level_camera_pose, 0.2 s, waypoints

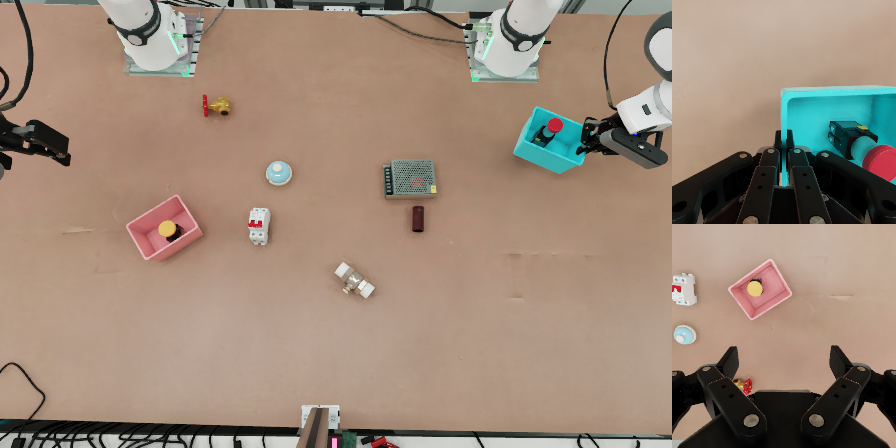R -475 545 282, -3 100 6, -100 -2 -7, 88. L 591 797 448, -16 98 8, -88 -18 44, 6. Camera 936, 0 95 31, 100 0 0
R381636321497600506400498493088 L648699362484598508412482544006

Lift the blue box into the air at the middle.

L649689362487599506412485544000
